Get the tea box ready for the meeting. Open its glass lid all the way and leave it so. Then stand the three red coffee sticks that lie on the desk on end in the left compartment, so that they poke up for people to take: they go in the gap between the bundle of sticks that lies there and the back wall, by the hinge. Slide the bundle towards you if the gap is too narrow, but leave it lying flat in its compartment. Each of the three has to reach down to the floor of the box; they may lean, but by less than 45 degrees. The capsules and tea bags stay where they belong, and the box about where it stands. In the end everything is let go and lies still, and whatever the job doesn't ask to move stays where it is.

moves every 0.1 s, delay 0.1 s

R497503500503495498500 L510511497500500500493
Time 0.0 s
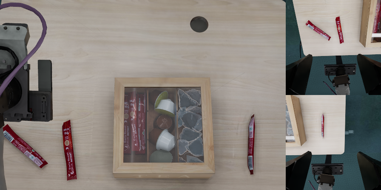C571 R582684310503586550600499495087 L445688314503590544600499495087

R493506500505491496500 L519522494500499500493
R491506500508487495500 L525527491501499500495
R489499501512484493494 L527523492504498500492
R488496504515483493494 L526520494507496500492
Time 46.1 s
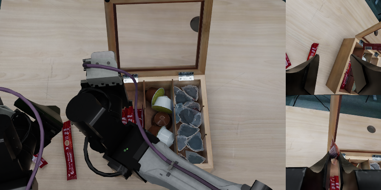C571 R484713342499527596599489504012 L448720319497557582573445541060

R499558501494499499500
R499557501494499498500
R498552501494499499500
R498545501495499499500
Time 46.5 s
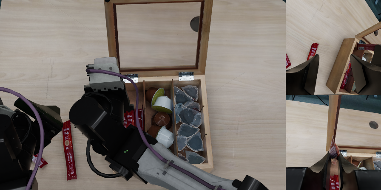C571 R484721342499529596599488504012 L448720319497557582573445541060

R498542500495499499500
R499542500495499499500
R500543499495499498500
R501545499494499498500
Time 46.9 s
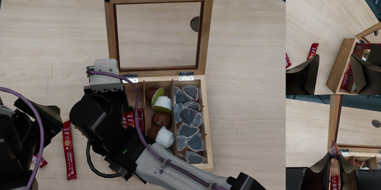C571 R484723343499529596599490504012 L448720319497557582573445541060

R501545499494499498500
R501543499495499498500
R501540498495499498500
R501538498495499497500
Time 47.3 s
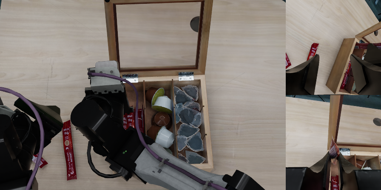C571 R484726343499529596599490504012 L448720319497557582573445541060

R500536498495499497500
R500535498495499497500
R500535498495499497500
R500535498495499497500
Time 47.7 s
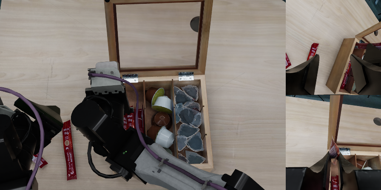C571 R484727343499529596599490504012 L448720319497557582573445541060

R500531497495499498500
R500519497496499499500
R499505499
R499498500
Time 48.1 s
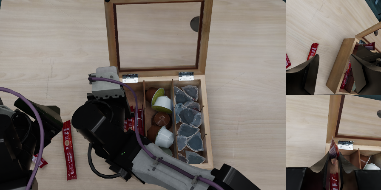C571 R484735342500533594599487505012 L448720319497557582573445541060

hold
hold
R499498500
hold
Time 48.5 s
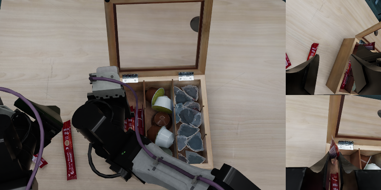C571 R484736342500533594599487505012 L448720319497557582573445541060

R500498500
hold
R500498500
R500498500
R500498500
R500498500500500500519
R499498500500500500519
R500498500501500500513
R501497501
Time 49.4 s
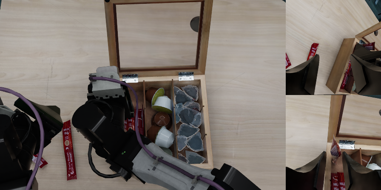C571 R484736342499534594599488506030 L448720319497557582573445541060

R500492487
R500488474
R515485469500502504500
R529482466499503507500
R534482475499505508500
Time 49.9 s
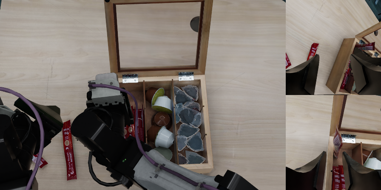C571 R486734335496535593599491508030 L448720319497557582573445541060

R538486483498505511508 L500504500496503500500
R542493488497504512508 L501509500491505501500
R550498489495504513505 L501512500488507502500
R549496489495503514505 L503508500487509503495
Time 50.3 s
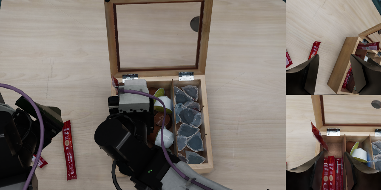C571 R499729331497537593600502503038 L448725319498565576573449545060

R544494489496501516500 L504503500488510503495
R542495488496500516500 L505504499488511503500
R542497487495500516500 L506507497487512503500
R540497487495500516500 L507508496486512502500
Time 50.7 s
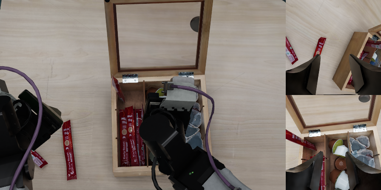C571 R514725330494540592598519498042 L448728319501574567577457546056

R540498486494499516500 L507508496485512502500
R525503488495498511500 L506503497490510501500
R524504488495498510509 L506504496490510501495
R527505487494497511509 L506505495488510501495
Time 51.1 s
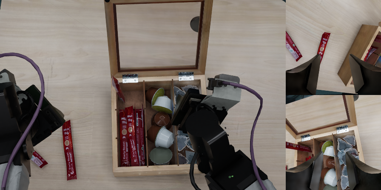C571 R526722329491541591595532494046 L448732319504582557582464545054

R536504485494498513505 L507507497486511501500
R527502488496499511500 L506504496489509501500
R521502487496497511504 L505505494489508501500
R522505486494496512505 L504505494488508502500
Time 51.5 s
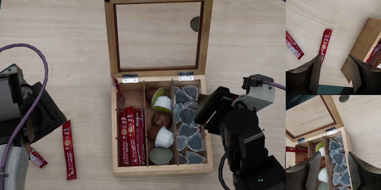C571 R537720328489543590590543491052 L449735319508588547585469543051

R534504485494497514500 L504508495485510502500
R523503486496497511500 L502506495488508502500
R517503485496495512500 L501506492487508503495
R518504485495494513500 L501506492486508503495
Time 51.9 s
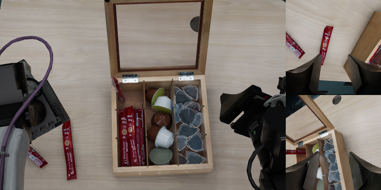C571 R549718327486545588584552487055 L450738320510592537588474540050

R529503485494496514500 L502508493485509503500
R518502487496495511500 L501507492487507502500
R499500489498492508500 L501509489484509503500
R488497493501492504500 L501511490480510504500
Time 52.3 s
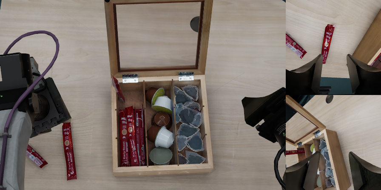C571 R560720325483549585577561480055 L451741320511596527591480537047

R490496496502494502500 L502515491476513504495
R493495498503495501500 L502518486474513504495
R495496498502497500500 L500510483479510503500
R495496498502497500500 L500507482480510503500
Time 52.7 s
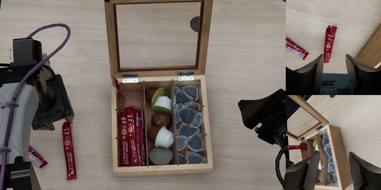C571 R558720324479549585576563482055 L452747321510599507595488530042

R497497499502498499500 L500504483481509503500
R498498499 L500506484480510503500
L500504482483507502500
L499502482483507502495
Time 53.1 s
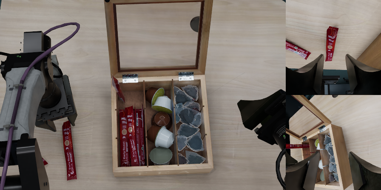C571 R558719324478548585576563484055 L453751321508600495597493525042

L499501483484507502495
L500503485483508502500
L500504483481508503500
L499501482483506502500
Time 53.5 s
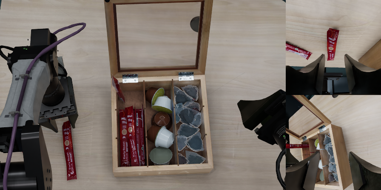C571 R558719323478548585577562485055 L453753321506599486598497520038

L498497483486505501500
L498494482489503501500
L498493484490503501500
L498494484491502501500
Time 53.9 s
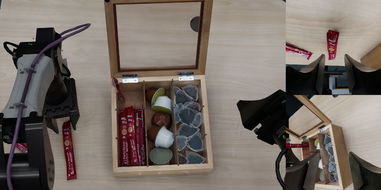C571 R557719323478548585577562485055 L453754320505598482598498518038

L498494485491502500500
L499495486491502500500
L499496487492502500500
L500497489494501500500
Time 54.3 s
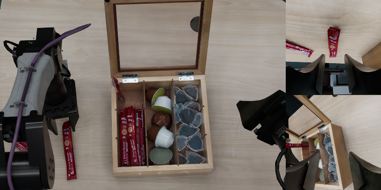C571 R557719323478548585577562485055 L453753319505597477599499517038

L500497492496500500500
L500498496
hold
hold
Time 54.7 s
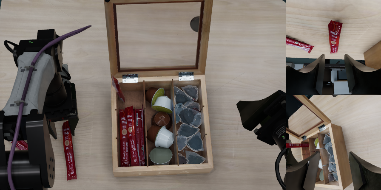C571 R557719323478548585577562485055 L453752316505596474599500516038

hold
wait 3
L500511501501500500495
L500519500501500500495
L500525500
